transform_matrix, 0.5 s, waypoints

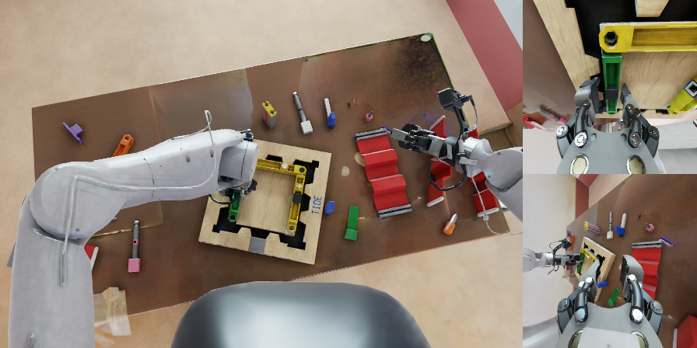R 545 -291 170, 50 69 -52, 25 -69 -68, 37. L 430 85 47, 0 0 -100, -16 -99 0, 35. Camera 190 16 1005, 28 1 -96, 4 -100 0
right matrix: 0.829 0.253 0.500 0.545 -0.205 -0.692 0.692 -0.291 0.521 -0.676 -0.522 0.170; gripper: 0.037
left matrix: 0.987 -0.160 0.005 0.430 -0.160 -0.987 0.001 0.085 0.005 -0.002 -1.000 0.047; gripper: 0.035

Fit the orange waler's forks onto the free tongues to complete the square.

right matrix: 0.827 0.251 0.504 0.544 -0.215 -0.687 0.695 -0.291 0.520 -0.682 -0.514 0.170; gripper: 0.038
left matrix: 0.987 -0.160 0.012 0.434 -0.159 -0.987 -0.005 0.113 0.012 0.003 -1.000 0.084
